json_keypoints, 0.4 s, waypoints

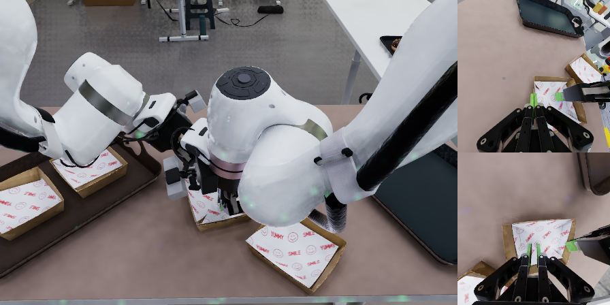R 379 13 23, 24 6 -97, 94 25 25, 16. L 465 45 36, -9 -69 -72, -91 -24 34, 2. Camera -82 17 564, 75 -2 -66, -3 -100 0
{"right": {"points": [350.5, 6.0, 139.2, 362.8, 8.7, 18.6, 396.1, 17.5, 27.4]}, "left": {"points": [475.6, 127.6, 122.1, 454.8, 42.1, 39.8, 474.8, 47.4, 32.2]}}

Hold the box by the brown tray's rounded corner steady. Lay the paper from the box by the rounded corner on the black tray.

{"right": {"points": [323.6, -1.0, 171.4, 335.3, 1.6, 50.7, 368.7, 10.6, 59.4]}, "left": {"points": [475.4, 127.6, 122.1, 454.6, 42.1, 39.9, 474.6, 47.3, 32.3]}}
